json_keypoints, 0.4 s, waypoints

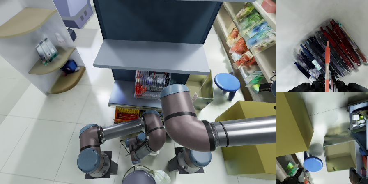R 243 -661 432, 43 -21 -88, 42 91 -1, 87. L 176 -18 -469, -13 -6 -99, 70 -71 -5, 16. Camera -102 23 998, 57 -1 -82, -4 -100 -2
{"right": {"points": [191.7, -635.5, 537.7, 220.6, -709.3, 432.8, 265.3, -611.7, 431.4]}, "left": {"points": [191.6, -11.1, -350.2, 188.5, -31.4, -469.8, 163.1, -5.5, -468.0]}}

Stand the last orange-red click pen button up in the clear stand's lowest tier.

{"right": {"points": [191.7, -635.5, 537.7, 220.6, -709.4, 432.8, 265.4, -611.7, 431.5]}, "left": {"points": [192.6, -10.5, -385.8, 189.2, -30.5, -505.4, 164.3, -5.1, -503.7]}}
